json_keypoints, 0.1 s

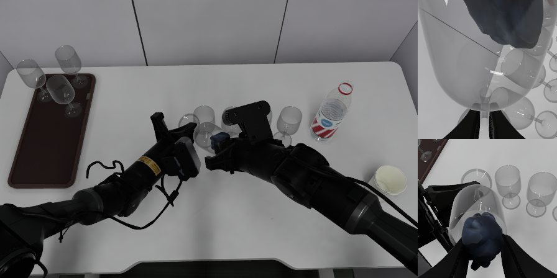R 305 -29 257, 55 42 -72, 36 -90 -25, 27. L 380 41 188, 78 -56 -27, -50 -31 -81, 7. Camera -4 1 866, 47 0 -88, 0 -100 0
{"right": {"points": [238.7, -79.6, 343.3, 296.2, -8.1, 262.5, 313.3, -50.1, 251.0]}, "left": {"points": [285.7, 108.2, 220.6, 372.8, 36.5, 177.5, 386.4, 45.0, 199.3]}}

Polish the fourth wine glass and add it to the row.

{"right": {"points": [238.6, -80.1, 343.2, 305.1, -19.9, 262.8, 302.0, -35.7, 250.9]}, "left": {"points": [286.4, 109.0, 221.4, 376.3, 39.2, 182.1, 386.2, 45.7, 198.2]}}
